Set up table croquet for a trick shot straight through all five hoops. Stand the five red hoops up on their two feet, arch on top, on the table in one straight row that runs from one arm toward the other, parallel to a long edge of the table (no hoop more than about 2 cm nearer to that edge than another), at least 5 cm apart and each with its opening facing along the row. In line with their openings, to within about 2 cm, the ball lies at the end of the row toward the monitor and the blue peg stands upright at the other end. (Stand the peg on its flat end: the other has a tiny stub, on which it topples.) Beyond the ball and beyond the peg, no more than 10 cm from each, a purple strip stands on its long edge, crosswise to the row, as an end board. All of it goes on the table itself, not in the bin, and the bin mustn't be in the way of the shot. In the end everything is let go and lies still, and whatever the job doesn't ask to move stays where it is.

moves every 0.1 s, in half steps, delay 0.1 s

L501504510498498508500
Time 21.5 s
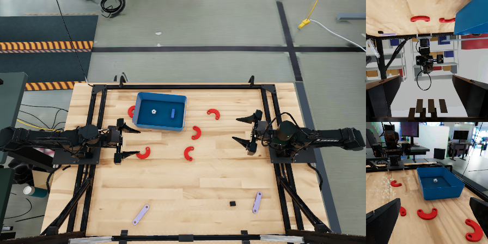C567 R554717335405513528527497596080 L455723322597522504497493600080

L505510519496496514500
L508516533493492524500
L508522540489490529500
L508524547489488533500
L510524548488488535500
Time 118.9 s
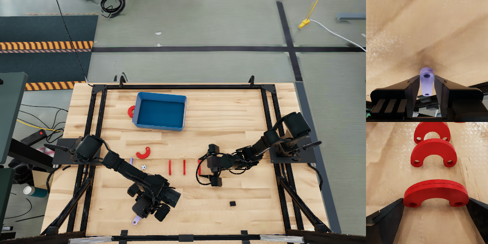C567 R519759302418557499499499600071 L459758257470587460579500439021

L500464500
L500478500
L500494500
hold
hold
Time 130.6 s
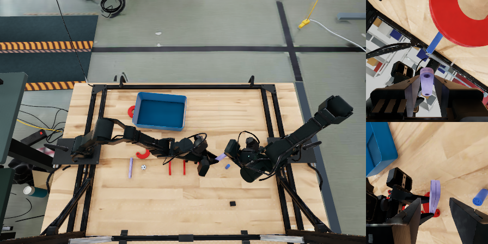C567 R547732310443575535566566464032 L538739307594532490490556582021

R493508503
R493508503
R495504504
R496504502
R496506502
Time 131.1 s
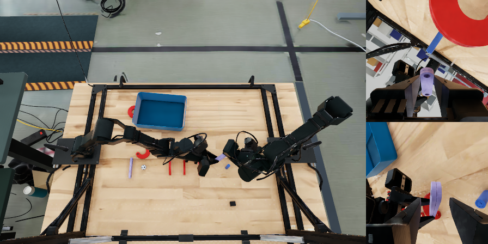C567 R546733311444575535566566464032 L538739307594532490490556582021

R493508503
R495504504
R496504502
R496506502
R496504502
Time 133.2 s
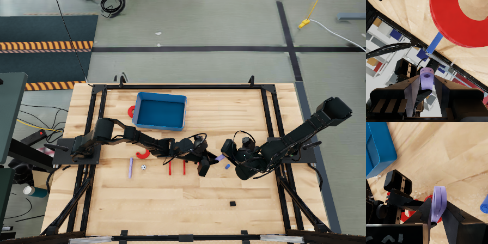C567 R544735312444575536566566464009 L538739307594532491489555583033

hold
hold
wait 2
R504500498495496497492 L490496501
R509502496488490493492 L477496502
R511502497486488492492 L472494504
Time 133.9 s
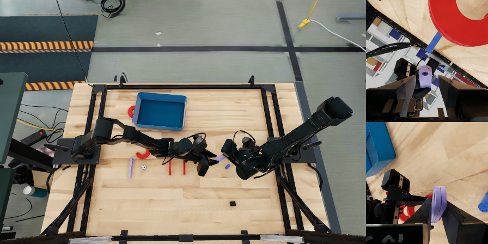C567 R545735311444577531568564463009 L536738308594532491489556582035

R511502497490490494492 L472494504501502503500
R508504498493492493492 L472494504502502504500
R506502499493492496492 L475496503
R506500499493494496492 L475500503506504506500
R508500498493494496492 L474502505511508509500
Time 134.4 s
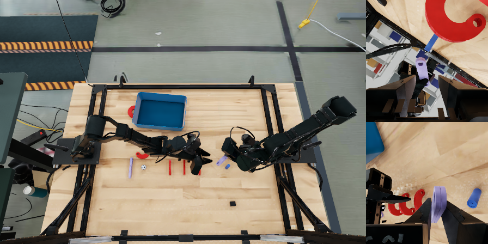C567 R546736311446582521573558464009 L530737308594534490489554583035

R507500497493494496492 L471502505512510512500
R508502498491492495492 L469504504510512511500
R506502499495494497492 L477502502507508507500
R506504499493494496492 L477504502511508509500
R508504498491492495492 L474506505513512513500
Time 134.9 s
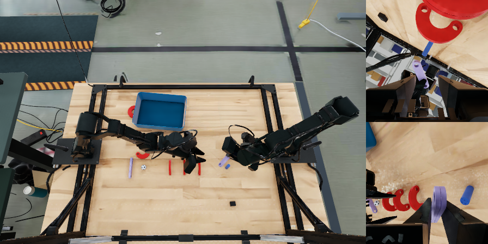C567 R548736310448584513577553464009 L523737309589543486492546588035

R509504496490492494492 L470508503514514516500
R508502498493494496492 L477506502510510511500
R507502500493494496492 L478506501510510511500
R508504498491492495492 L474508505512514515500
R509506496490490494492 L471506505516516517500
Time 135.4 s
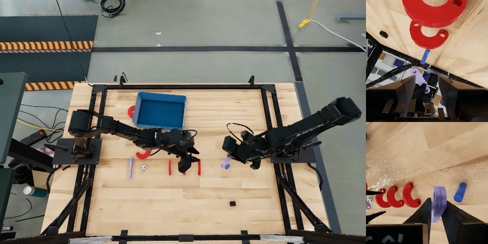C567 R550736310452587503582546466009 L517739310581555481497536593035

R508506498493492496492 L482504503510510511500
R507504500493494496492 L482504503508508510506
R508506498491492495492 L475506503512512512506
R509506496490490494492 L471506505517516515500
R507504497493494496492 L482504503511510509500
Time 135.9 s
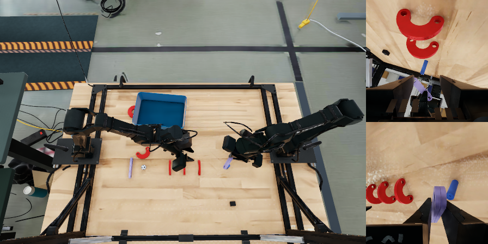C567 R552738309456589493586540468009 L510740311572566479504526596040

R507504497493494496492 L482504503508510510508
R508508498493492493492 L476506504510512514508
R511508497490490494492 L471506505516514517505
R508504498493494496492 L481504505510510511500
R508506498493494496492 L481504505510510511507
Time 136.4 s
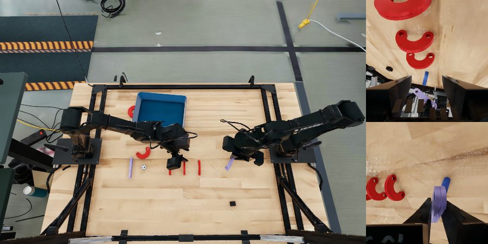C567 R553739308460590485589535471009 L505741312563575478511519598048

R508506498491492495492 L476506504513512513507
R509508496490490494492 L471506505515514514505
R508506498493494496492 L479506504511510509500
R508508498493494496492 L481504505508510510507
R508508498491492495492 L475506506512512515507
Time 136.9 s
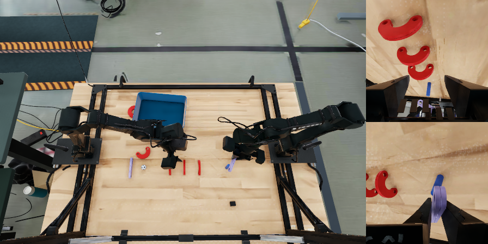C567 R555740308464590477592530474009 L499742313553582480519512597056

R511510497491490492492 L471506505514514516500
R508508498494494494492 L480504502511510509500
R506506499493494496492 L481504505511510509507
R508510498490492494492 L478504505512512512507
R511510497490490494492 L471508505514514516505
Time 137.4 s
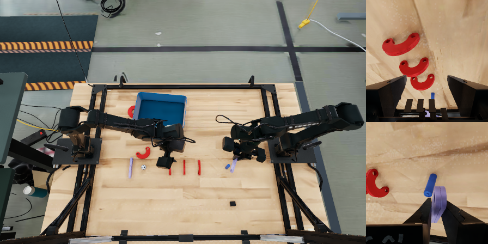C567 R557742307470590469594524477009 L494743314542589483527506596066

R507506497493494496492 L481504505510510511500
R507508497493494496492 L481504505510510511508
R509510496490492494492 L476504504513512513507
R511512497490492494492 L471508505514514516500
R508508498493494496492 L481506505510510511500
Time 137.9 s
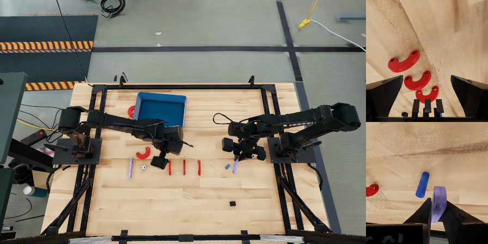C567 R559744307476588460597518482009 L487744315530595488537500593075

R507508497493494496492 L481504505510510511505
R509512496491492492492 L475506506513512513505
R511512497490490494492 L470506507514514516500
R507508500493494496492 L480504506510510511500
R507510500493494496492 L481504505510510511500
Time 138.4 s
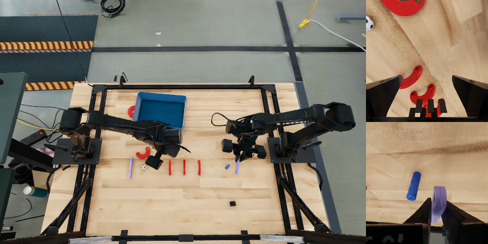C567 R561746306483586452598513488009 L481746316517598495548496588079

R508512498491492495492 L476506504512514512500
R509514496490492494492 L471506505514516516500
R507510497493494496492 L478506505510510511500
R508512498493494496492 L481504505510510511500
R511514497490492494492 L475506506513512513500
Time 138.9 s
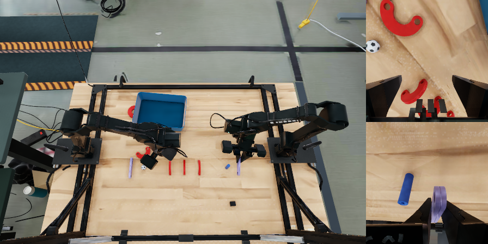C567 R563749305490583445599508493009 L476747317508600502556494583079

R509516496490492494492 L471504505514514516500
R507510497493494496492 L478504505510510511500
R507512500493494496492 L480506506510510511500
R507518500491494495492 L474506508513512513500
R508522498491492495492 L470506507516516517500
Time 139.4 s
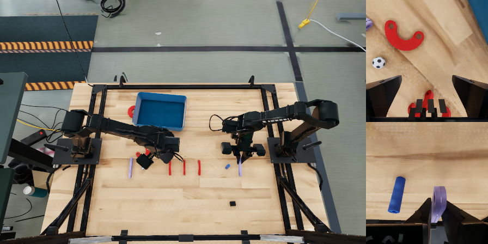C567 R564752305496579439600504498009 L470748319499599511564492576079

R507514497495494497492 L479504504510510511500
R504512498 L479504504510510511500
R503514499498498499492 L474506508512512515500
R503516499498498496492 L470506507514516516500
R503510499 L481504505510510511500
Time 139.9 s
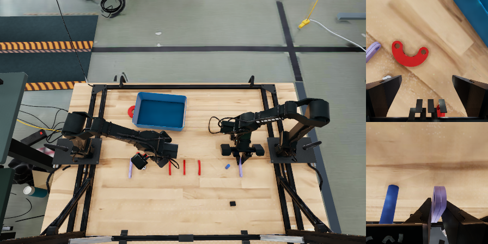C567 R566756305500577436600501501009 L464749320489597522573493568079

R500508500 L481504505508510510500
R500508500 L478504505510510511500
R503508499 L477506507512510512500
R500508500 L481504505510510511500
R500506500 L485504502506508509500
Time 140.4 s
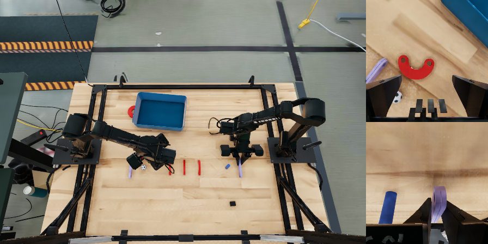C567 R566758305501577436600500502009 L458750321482593532580495560079

R500504500 L486504503506506509500
R503504499 L486506503507506507500
R503504499 L486506503507508507500
R503504499 L488504504506506506500
R500504500 L490504505505506508500
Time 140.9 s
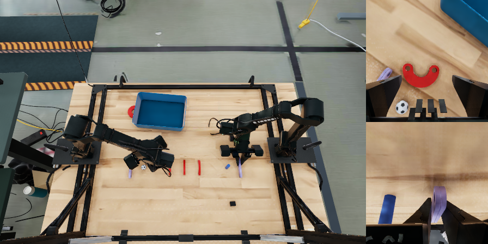C567 R566759305501577436600500502009 L456751321479590537583496556079

L491504504504506505500
L492504502504506505500
R503502499 L490504501504504505500
R503504499 L492502502504504505500
L494506501
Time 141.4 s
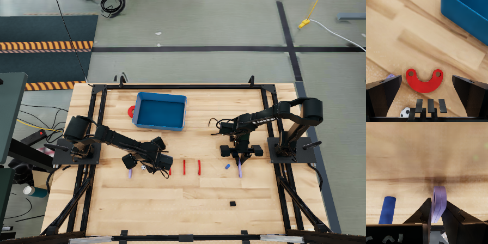C567 R566759305501577436600500502009 L453752322476588541586499552079

L497508501
R500502500 L497510501
R500504500 L497510501503502502500
L497510501
R501502498 L499510502
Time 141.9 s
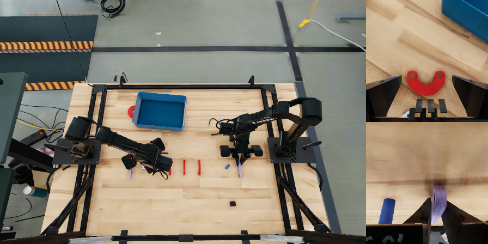C567 R566760305501577436600500502009 L452754322476587543586499550079

R500502500 L499506502
hold
hold
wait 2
L499508502
L499514502
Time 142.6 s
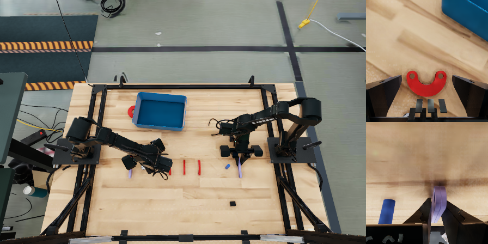C567 R566760304501577436600500502009 L452755322476587543586499550079

L500520500
L498520499
L500518500
L500516500
L501514498
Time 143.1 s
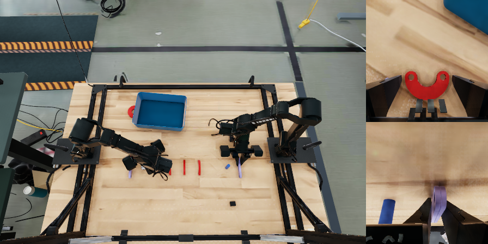C567 R566760304501577436600500502009 L452759322476587543586499550079

L501510498
L500506500
L500506500
L497506501501500503460
L497504501501500503460
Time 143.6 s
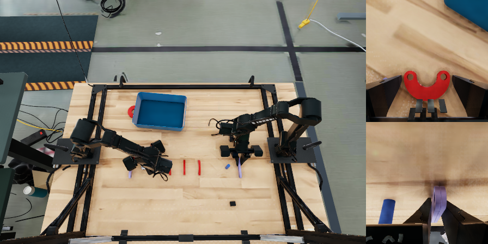C567 R566760304501577436600500502009 L452760322475587544587499550075

L500502500500502500460
L500502500500500500460
L500504500499500502460
L500498500
L500492500
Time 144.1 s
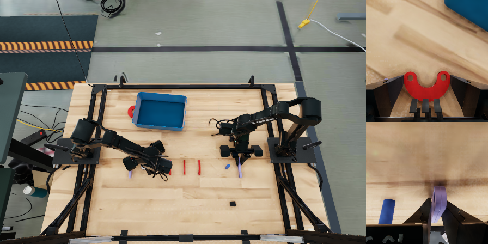C567 R566760304501577436600500502009 L452760322475586544587500550071

L500482500
L498476499
L501470498
L501468498
L501480498
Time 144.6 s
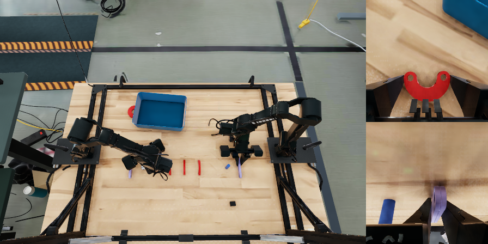C567 R566760304501577436600500502009 L452754322475586544587500550071

L500494500
hold
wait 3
R502500501500500500524
R503500499500500500524
R500500500500500500519
